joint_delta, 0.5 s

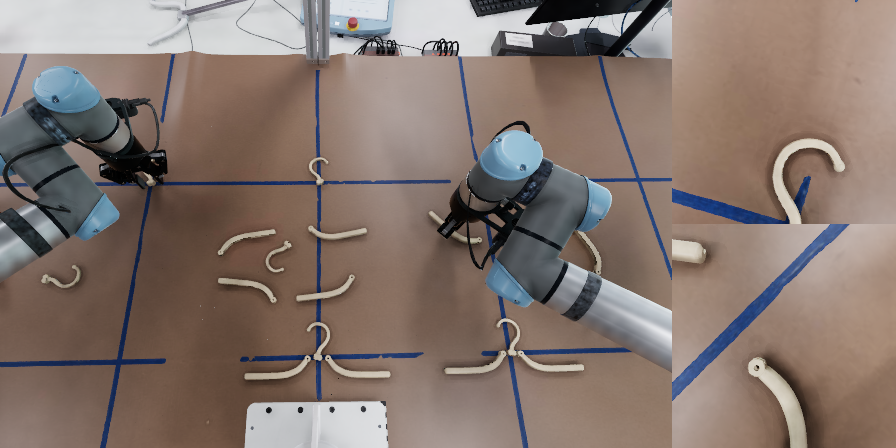R joints 40 -70 94 -77 117 -166, 472 -308 23, 0 0 -100, -70 71 0, 32. L joints -51 -119 -74 -110 -124 -65, 601 379 22, 0 0 -100, 26 -97 0, 39. Camera 190 -22 798, 36 -3 -93, -3 -100 2

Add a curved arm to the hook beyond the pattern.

R499500496504499501468 L501499503497500494461
